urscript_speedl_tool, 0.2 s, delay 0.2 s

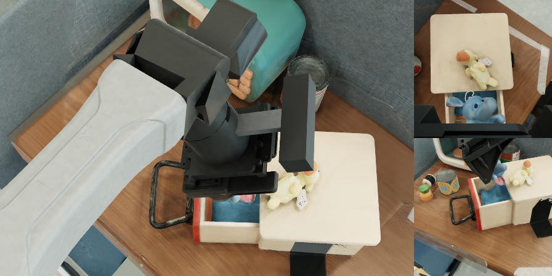R 15 626 234, 42 90 -8, -11 -4 -99, 42. Camera 770, 0 91 42, 100 0 0

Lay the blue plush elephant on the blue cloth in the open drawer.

speedl(in_tool([-0.001, -0.002, -0.002, 0.00, 0.00, 0.02]), a=5)
rq_move(132)
